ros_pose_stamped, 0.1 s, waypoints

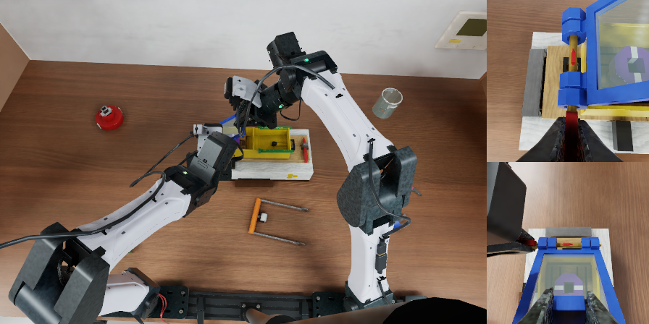R 398 42 214, -2 68 -73, 100 3 0, 19. L 340 107 133, 71 0 -71, 3 -100 2, 7. Camera -32 33 836, 45 0 -89, 3 -100 2
right_pose: {position: {x: 0.3982, y: 0.0418, z: 0.2136}, orientation: {x: -0.648, y: -0.667, z: -0.256, w: 0.263}}
right_gripper: {position: 0.0185}
left_pose: {position: {x: 0.3403, y: 0.1068, z: 0.1330}, orientation: {x: 0.923, y: 0.016, z: 0.384, w: 0.006}}
left_gripper: {position: 0.0068}

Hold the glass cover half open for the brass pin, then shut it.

right_pose: {position: {x: 0.3983, y: 0.0419, z: 0.2137}, orientation: {x: -0.650, y: -0.664, z: -0.258, w: 0.265}}
right_gripper: {position: 0.0153}
left_pose: {position: {x: 0.3437, y: 0.1068, z: 0.1350}, orientation: {x: 0.923, y: 0.016, z: 0.385, w: 0.000}}
left_gripper: {position: 0.0000}
